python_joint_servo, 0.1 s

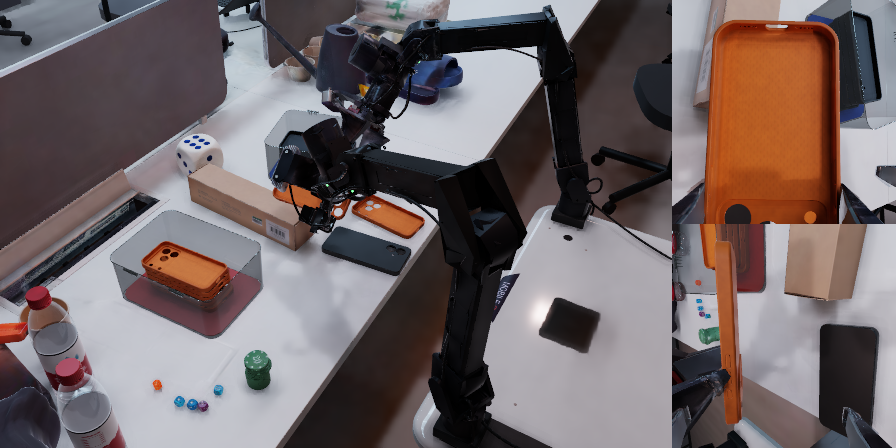R joints 26 107 99 -50 -31 36, 381 -14 197, 15 67 -72, 4 -74 -68, 88. L joints -25 88 67 -23 12 -43, 378 86 166, 52 -50 -69, 5 -79 61, 74. Camera -120 866 853, 40 -66 -63, -85 -52 0
right.servo_j([0.456, 1.871, 1.735, -0.875, -0.544, 0.626])
right.gripper.move(0.088)
left.servo_j([-0.434, 1.529, 1.169, -0.394, 0.213, -0.754])
left.gripper.move(0.074)

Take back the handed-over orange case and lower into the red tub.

right.servo_j([0.510, 1.826, 1.638, -0.820, -0.415, 0.631])
right.gripper.move(0.089)
left.servo_j([-0.364, 1.591, 1.265, -0.505, 0.194, -0.627])
left.gripper.move(0.062)
